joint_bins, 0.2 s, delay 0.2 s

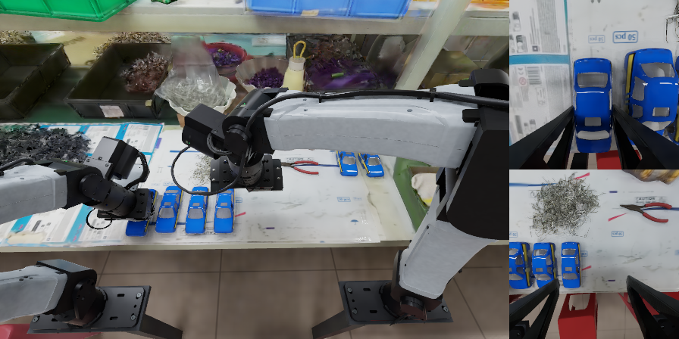R joints 63 104 85 -62 19 60, 219 -4 124, 35 0 -94, 1 -100 1, 96. L joints -16 66 27 -34 -5 -15, 211 265 23, 32 0 -95, -1 -100 -1, 52. Camera -92 -7 552, 63 -3 -77, -2 -100 2

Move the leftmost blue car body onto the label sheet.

128 128 128 128 128 128 250 161 123 131 124 139 158 67
